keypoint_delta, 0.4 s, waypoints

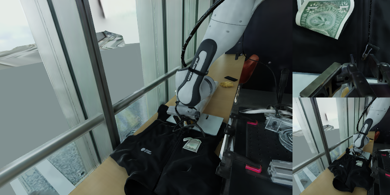R 173 517 645, 3 100 -2, -84 4 54, 29. Camera 559, -4 42 91, 100 10 0

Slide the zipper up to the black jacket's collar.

R498507500469502520518498488
